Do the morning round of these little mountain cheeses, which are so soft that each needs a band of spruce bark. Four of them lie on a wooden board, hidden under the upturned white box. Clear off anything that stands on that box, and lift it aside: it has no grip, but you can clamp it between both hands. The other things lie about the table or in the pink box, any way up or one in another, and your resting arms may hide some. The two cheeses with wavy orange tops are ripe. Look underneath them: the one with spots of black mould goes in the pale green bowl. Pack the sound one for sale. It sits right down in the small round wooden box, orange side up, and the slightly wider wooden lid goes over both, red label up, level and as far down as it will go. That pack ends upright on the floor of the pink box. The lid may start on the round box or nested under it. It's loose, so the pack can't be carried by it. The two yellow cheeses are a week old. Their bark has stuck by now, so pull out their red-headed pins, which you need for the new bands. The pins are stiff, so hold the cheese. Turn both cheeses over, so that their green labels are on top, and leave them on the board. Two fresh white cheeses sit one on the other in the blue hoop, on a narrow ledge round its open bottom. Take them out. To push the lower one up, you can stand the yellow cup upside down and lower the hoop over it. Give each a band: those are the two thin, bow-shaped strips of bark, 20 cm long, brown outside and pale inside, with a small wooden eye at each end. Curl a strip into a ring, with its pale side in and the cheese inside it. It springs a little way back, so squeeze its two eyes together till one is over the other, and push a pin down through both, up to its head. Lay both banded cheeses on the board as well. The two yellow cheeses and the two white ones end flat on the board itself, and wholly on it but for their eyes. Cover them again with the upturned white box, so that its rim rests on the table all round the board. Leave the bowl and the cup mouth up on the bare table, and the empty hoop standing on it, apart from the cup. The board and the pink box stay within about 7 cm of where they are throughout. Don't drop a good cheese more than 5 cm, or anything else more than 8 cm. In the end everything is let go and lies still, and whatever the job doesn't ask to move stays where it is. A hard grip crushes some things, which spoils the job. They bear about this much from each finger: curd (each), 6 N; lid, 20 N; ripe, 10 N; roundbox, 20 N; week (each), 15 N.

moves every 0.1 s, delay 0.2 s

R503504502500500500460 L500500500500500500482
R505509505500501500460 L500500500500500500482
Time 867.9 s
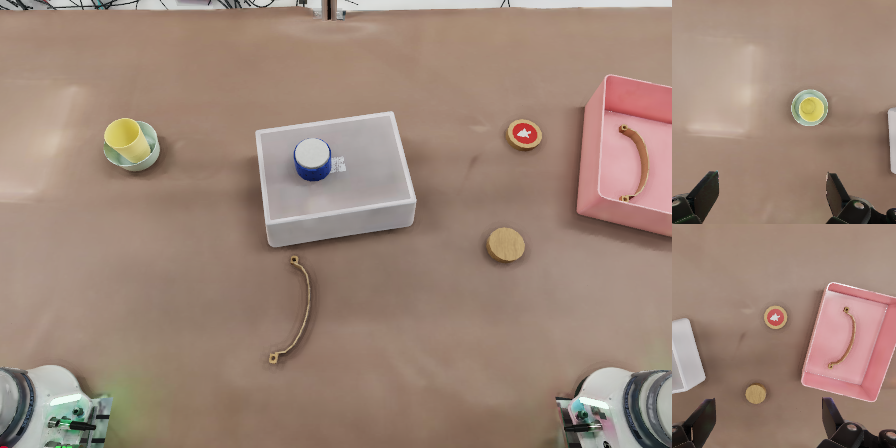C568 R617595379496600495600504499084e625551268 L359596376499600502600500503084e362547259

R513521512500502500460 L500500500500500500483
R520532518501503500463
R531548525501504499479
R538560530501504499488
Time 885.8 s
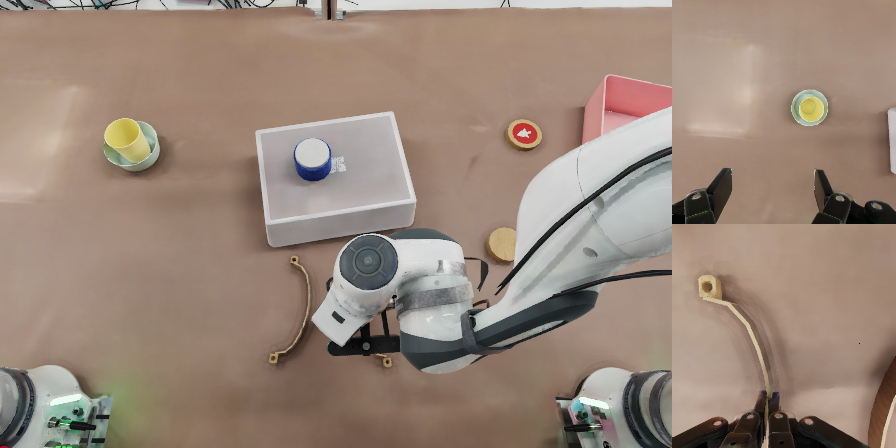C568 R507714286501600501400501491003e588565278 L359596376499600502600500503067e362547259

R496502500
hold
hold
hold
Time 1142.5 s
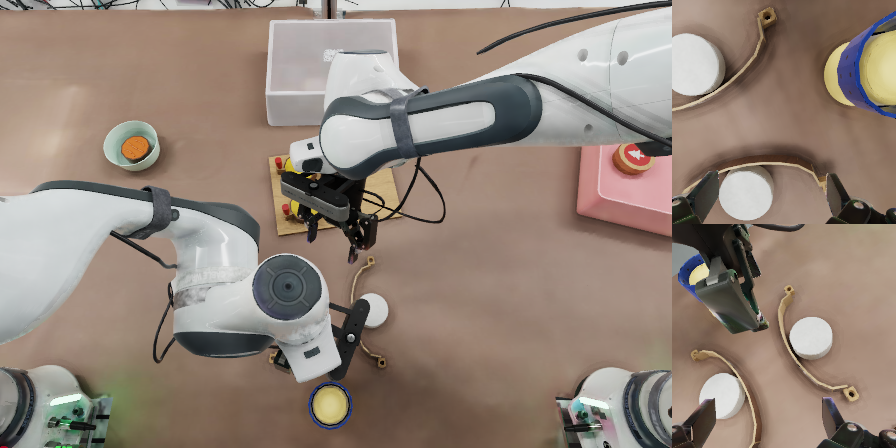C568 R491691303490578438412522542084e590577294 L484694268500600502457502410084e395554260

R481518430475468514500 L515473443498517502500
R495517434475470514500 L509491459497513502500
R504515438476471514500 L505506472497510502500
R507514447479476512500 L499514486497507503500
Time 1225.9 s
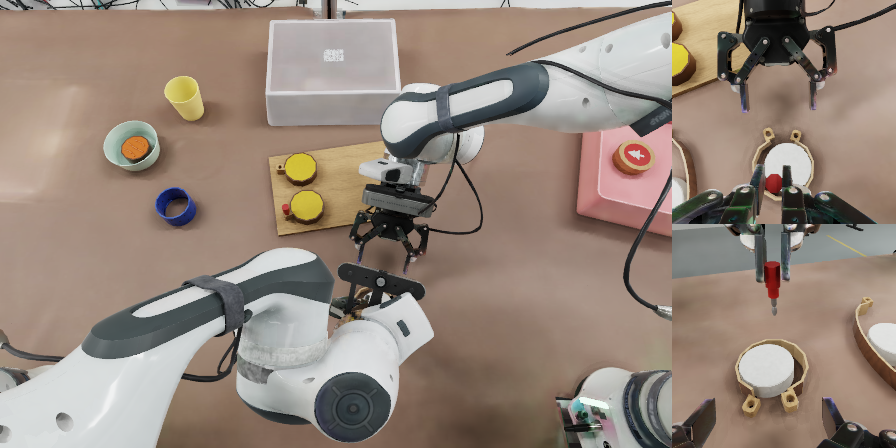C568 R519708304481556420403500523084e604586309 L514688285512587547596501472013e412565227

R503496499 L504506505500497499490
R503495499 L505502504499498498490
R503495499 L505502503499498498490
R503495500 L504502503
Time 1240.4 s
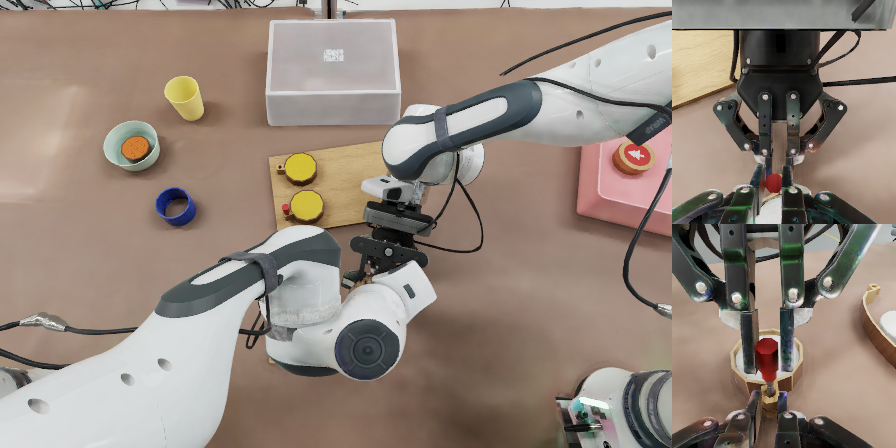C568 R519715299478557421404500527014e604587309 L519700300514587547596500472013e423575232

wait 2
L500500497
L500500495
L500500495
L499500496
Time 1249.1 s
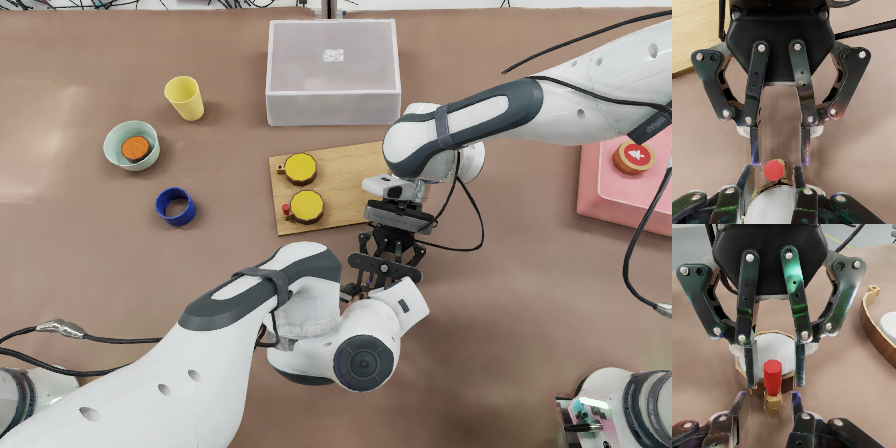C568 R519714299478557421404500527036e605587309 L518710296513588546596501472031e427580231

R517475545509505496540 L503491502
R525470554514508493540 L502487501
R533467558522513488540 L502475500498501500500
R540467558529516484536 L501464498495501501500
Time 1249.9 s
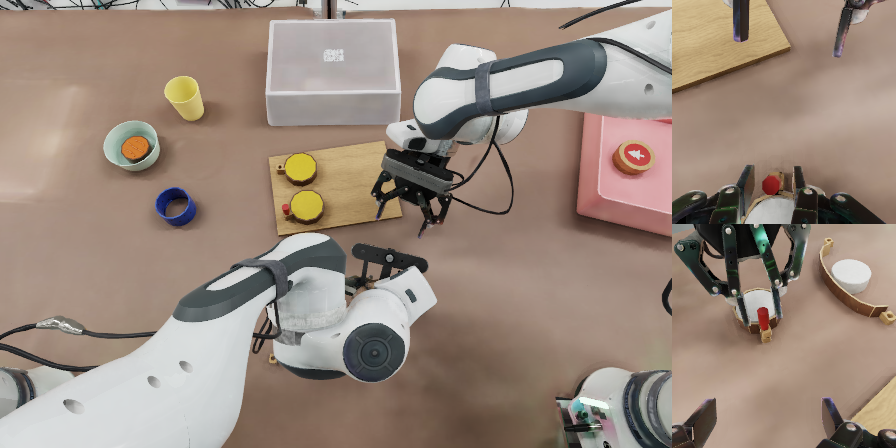C568 R529701326474579445412503547084e610570297 L519705297510589544597501475037e425577233

R539479538524511486500 L491506469481502503529
R530484532520509489500 L494516482487503502517
R521490524515506492500 L498514491493503501506
R515494518512503494500 L500511495496503501500
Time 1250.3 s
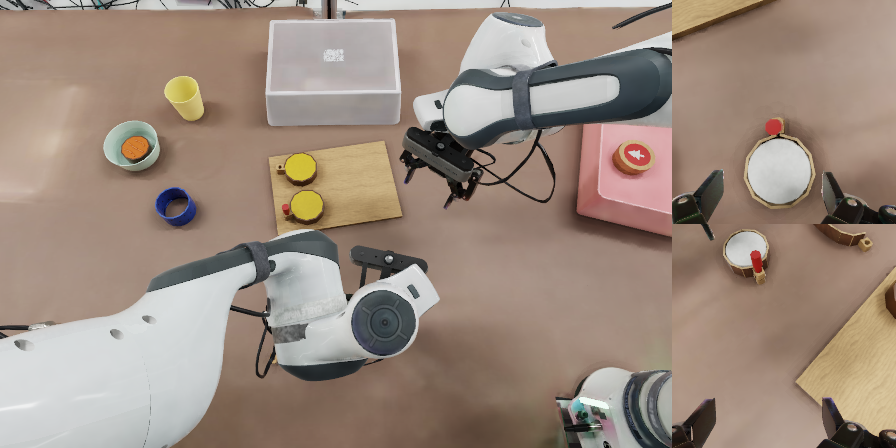C568 R542693340481594471420502560084e611558282 L516704286505597524597501476081e421572240

R510497512508501496500 L504504496498503500500
R506499508506500497500 L506499496499503499500
R504500505504499497500 L507496497499503499500
R503500505504499497500 L506494497499503498500
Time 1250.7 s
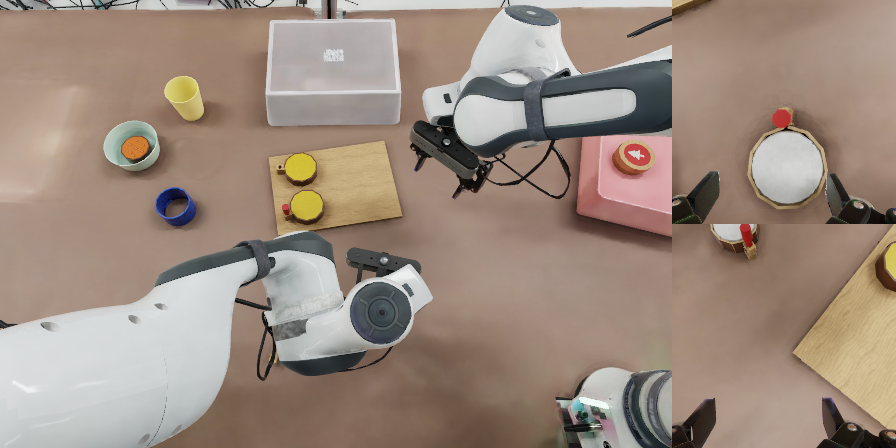C568 R546691344484597480424501565084e612556277 L514709285503598520597502476084e423573243

R503499504504499497500 L506494497499503498500
R502499504504499498500 L506494497499503499500
R503499504504499498500 L506494497499503499500
R503499504504499498500 L505494497499503499500
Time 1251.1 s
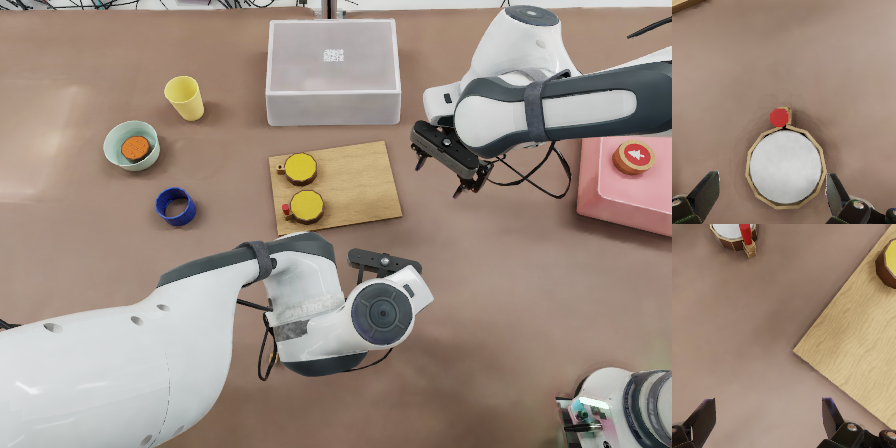C568 R546691344485597481424501565084e612556277 L514709285503598520597502476084e423573243

R503499504504499498500 L505495498499503499500
R502499504504499498500 L505495498499503499500
R502499505504499498500 L505495498499503499500
R502499503503499498500 L505495498499503499500
R502499503503499498500 L505495498499503499500
R503499503503499498500 L504495498
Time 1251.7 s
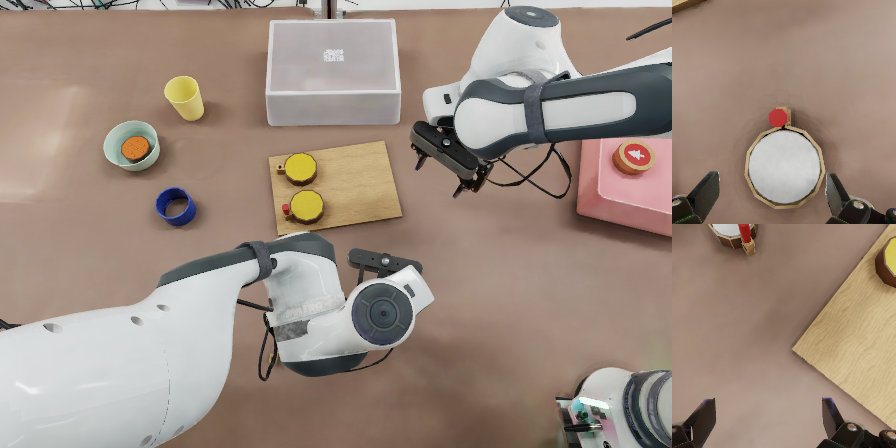C568 R546691345485597482424500565084e612556277 L514709285503598520597502476084e423573243

R502499503503499498500 L502496498
R502499503502499498500 L500497499
R502499502 L499497499
R502499503 L499497499
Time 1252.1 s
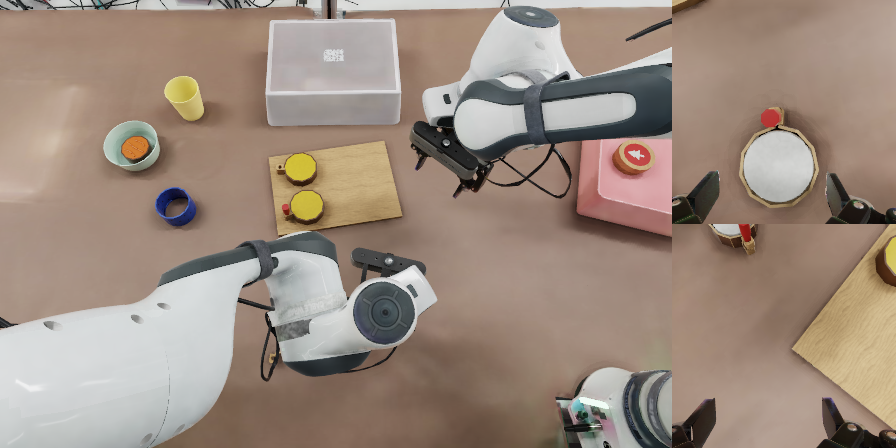C568 R546691345485597482424500565084e612556277 L516708285504598520597501474084e423573243

R502499503 L499497498
R502499502 L499497498
R502499502 L499497498
R502499502 L499497499
R502499502 L499497499
R502499502 L499497499
R501499502 L499497499
R500499502 L499497499
L499497499
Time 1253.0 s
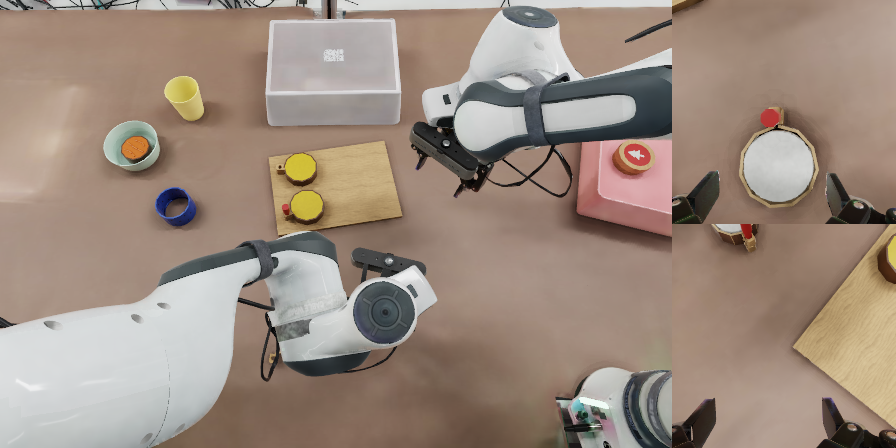C568 R547691345486598483423501564084e611556277 L516709285504598519596501474084e423573243

L499497499
L499503496
L499509494
L499517494
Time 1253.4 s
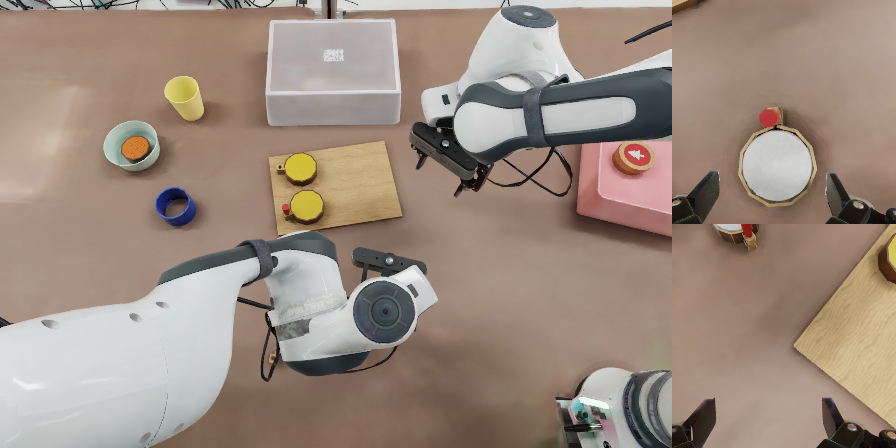C568 R547691345487598483423501564084e611556277 L516708284505598519596500474084e423573243

L498522496
L498522499
L499522504
L500520507
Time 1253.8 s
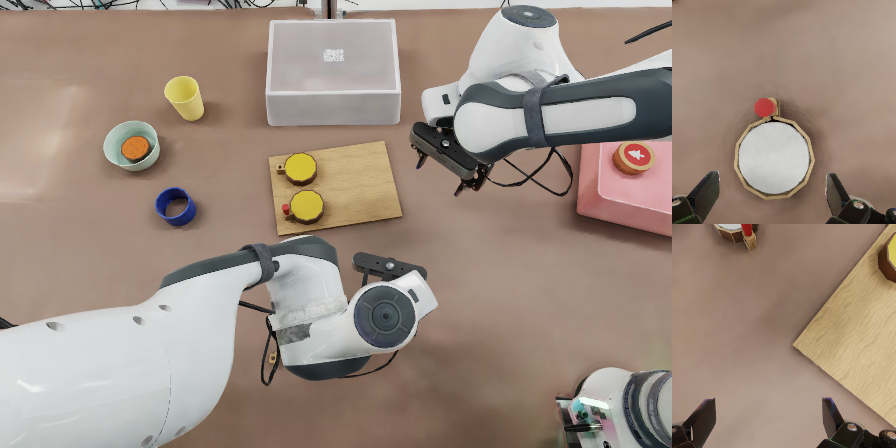C568 R547691345487598483423501564084e611556277 L516710282505598518596500473084e423574243

L502518508
L503516509
L504513507
L505512508
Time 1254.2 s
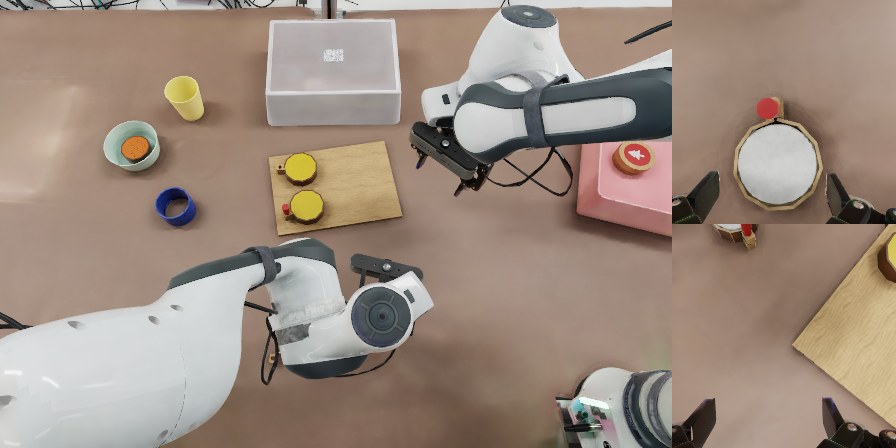C568 R547691345487598483423501564084e611556277 L515714283504598518596501474084e425575244

L507511509
L507511509
L507510508
L506510506
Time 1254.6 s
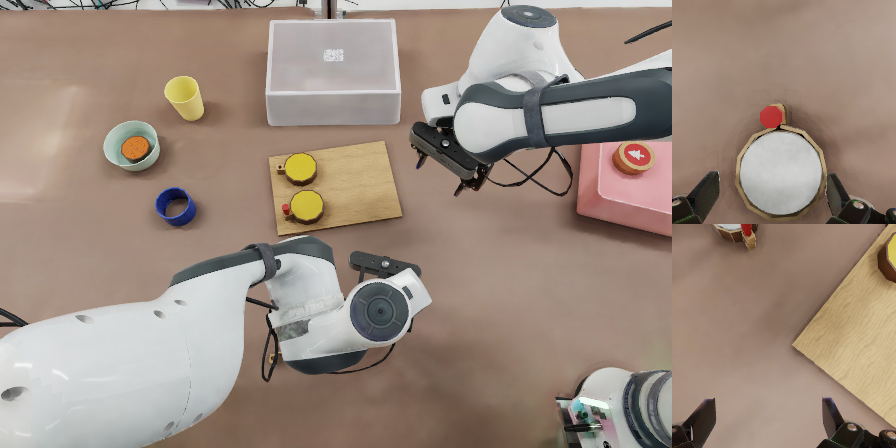C568 R547691345487598483423501564084e611556277 L515715285504598518597500474084e426576245

L506510504
L505509503
L505509502
L505509502
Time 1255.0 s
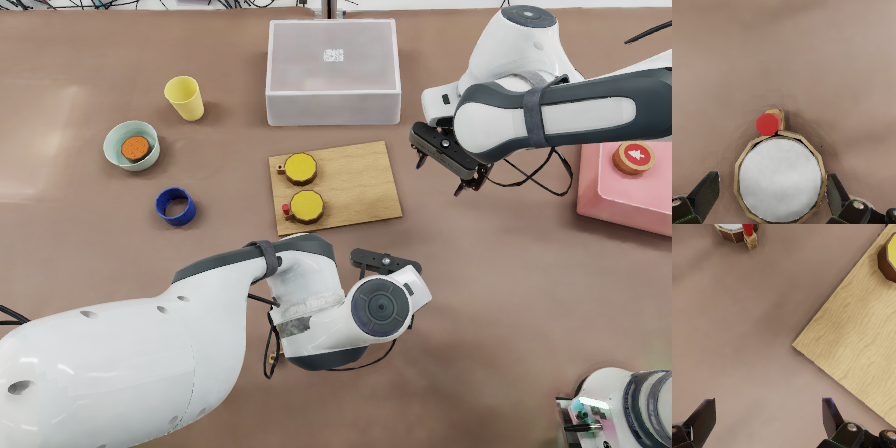C568 R547691345487598483423501564084e611556277 L516715286505598518596500474084e426577245

L505509503
L505509503
L505508503
L505508503
L505508503
L505509503
L505509503
L505508503
L504507503
L504506503
L503505502
L503505502
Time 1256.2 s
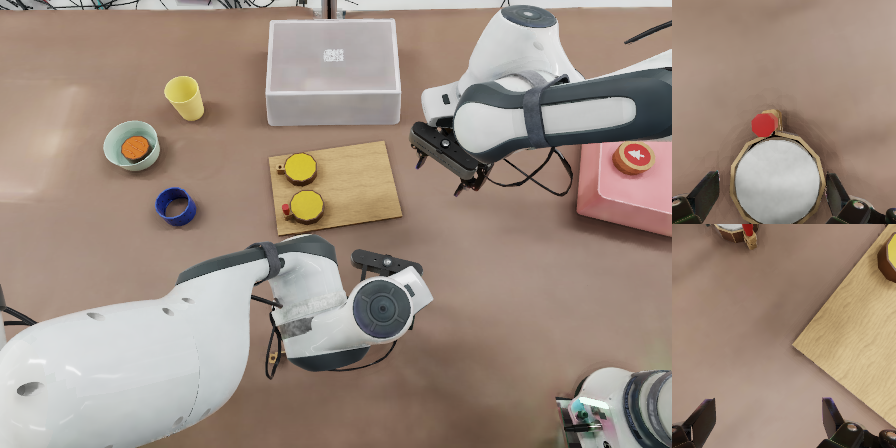C568 R547691345487598483423501564084e611556277 L516716286504598518596501474084e427577245

L503505502
L503505502
L503505502
L503505502
L502504502
L501502502
hold
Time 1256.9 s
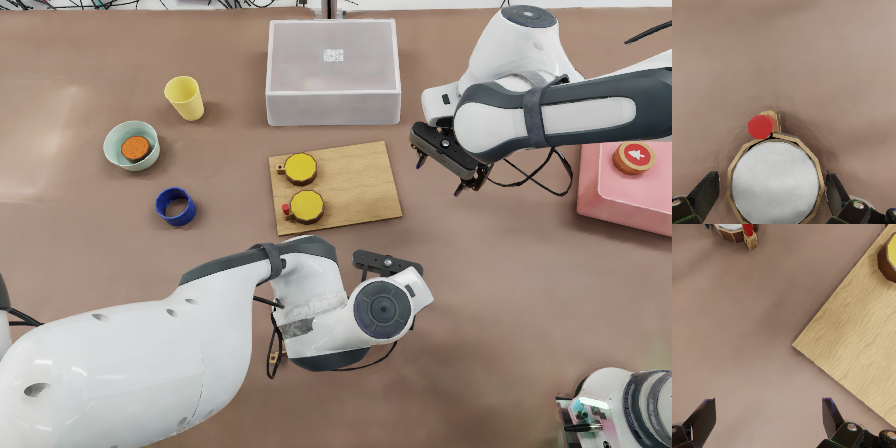C568 R547691345487598483423501564084e611556277 L516717286505598519596500473084e427578245

hold
hold
hold
R505500503500501500500 L500499501501500500488
R510500506500502500500 L500499501501500500488
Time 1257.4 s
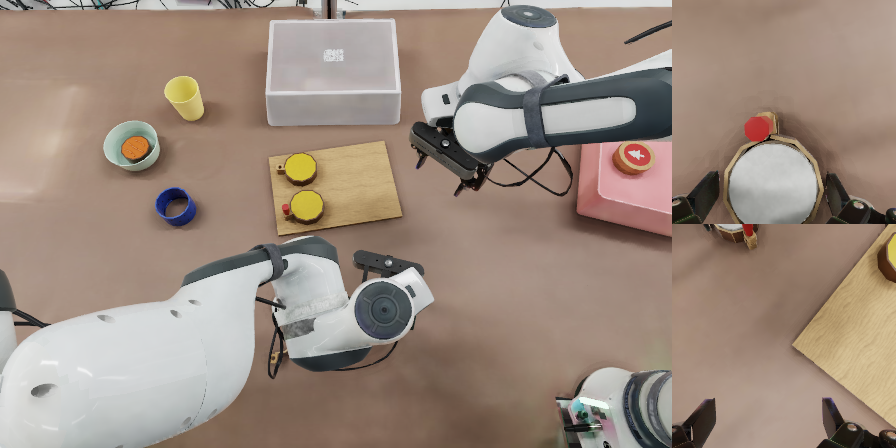C568 R547691345487598483423501564084e611556277 L517717286505598519596500473084e428579245

R524500514500506500500 L500499501500500500489
R535500521500509501500
R545499527500512501500 L499495501
R550498529500513501500 L499489500
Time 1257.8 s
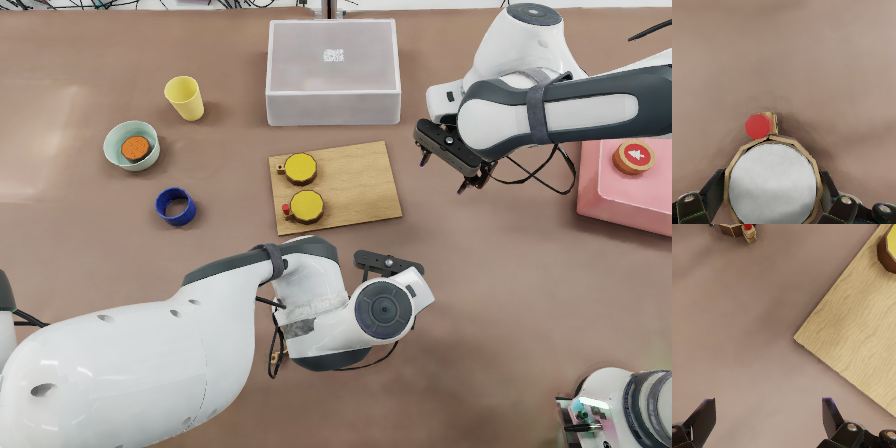C568 R551691349487598484426501567084e612556277 L517717286505598519596500473073e428579245

R545498525500512502500 L498480511500501500500
R537497520500510502500 L497471521500503500500
R524496512500507502500 L494469543500509501500
R514496507500504503500 L490469561500514501500
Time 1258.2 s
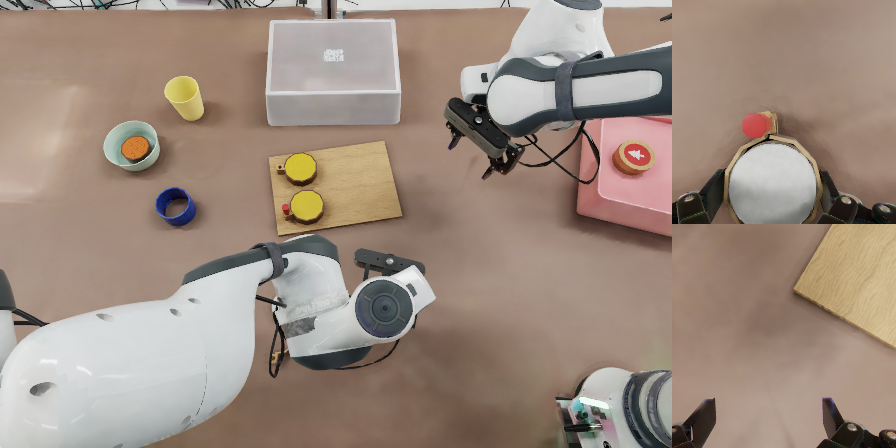C568 R565691357486598486434501575084e615556278 L518716288506598519596500473073e427578246

R506496502499502503500 L488474575499517502500
R501496500499501503500 L487480580499518502500
R499496499499501503500 L489485579498517502500
R499496499499500503500 L492488577498517502500
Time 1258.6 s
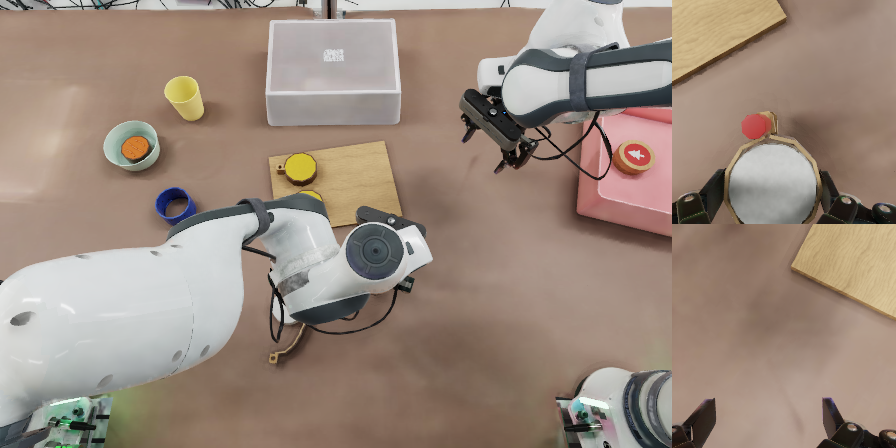C568 R570692360486598487438501578084e617556279 L517710307509598519592500461073e425577254

R499496499499500503500 L495490575499517502500
R499496499499500503500 L499493575499517501500
R499496499499500503500 L501496576499517501500
R499496499499500503500 L502498577499517501500
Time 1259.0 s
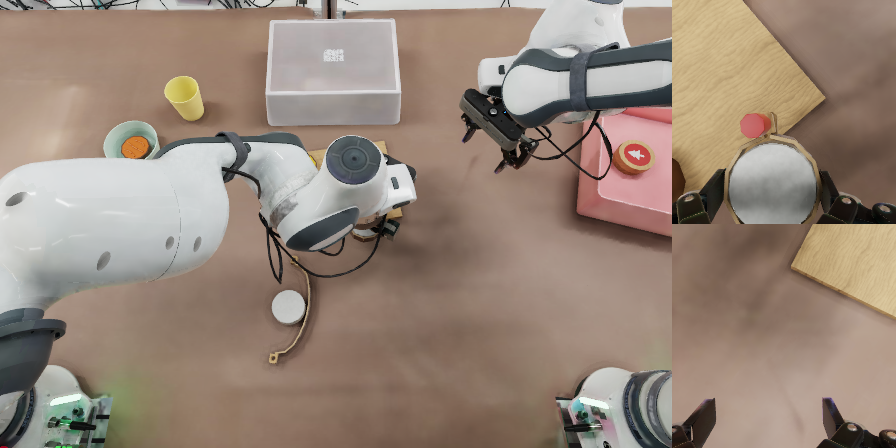C568 R570692360486598487438501578084e617556279 L512706333511598517584500446073e422578269

R499496499 L503500573499518501500
R499496498 L504501570499518501500
R499496498 L506505559499515501500
R498497497 L507508551499512501500
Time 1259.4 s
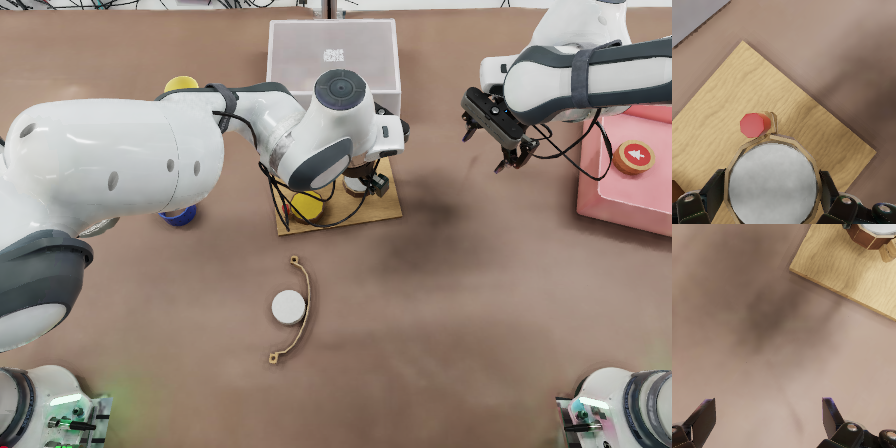C568 R570691360484598487438500579084e617556279 L510705357513598514574500432073e420585282

R498498496 L508514535499509501500
R498499496 L509518522500507501500
R498499496 L509520510500505501500
R498499496 L508520503500503501500
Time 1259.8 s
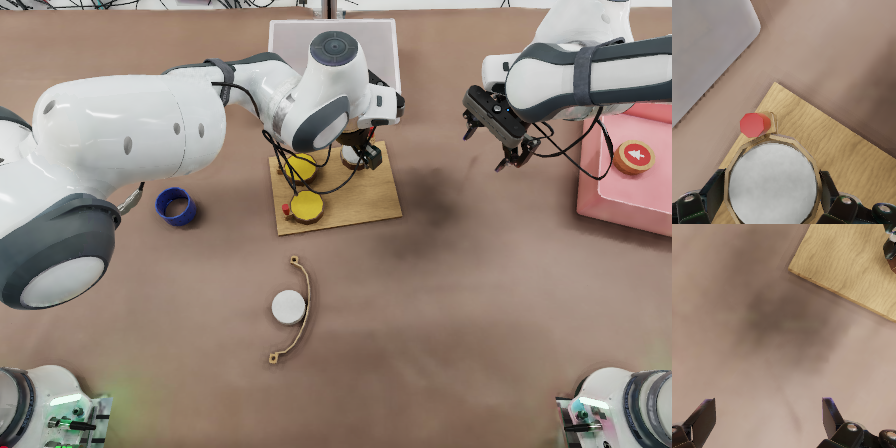C568 R571691361484598488438500579084e617556278 L510708373514598512565500424073e420596292

R498499496 L507516500
R498499496 L506511501
R499499496 L505504502
R500499498 L504500502
